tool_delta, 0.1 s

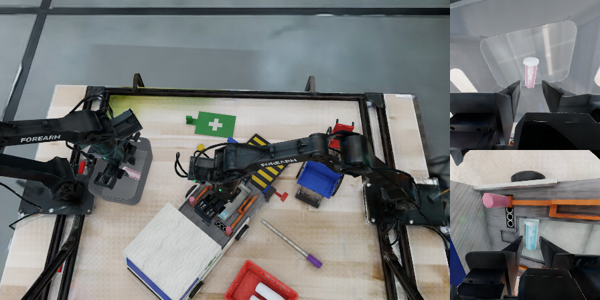R -23 966 278, -18 96 -22, 61 28 74, 29. L -286 956 387, 16 98 -6, 34 0 94, 35. Camera 1013, -1 91 42, 100 1 0

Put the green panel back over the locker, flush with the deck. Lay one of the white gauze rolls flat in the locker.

R491490463498499500499 L493501465500500502501
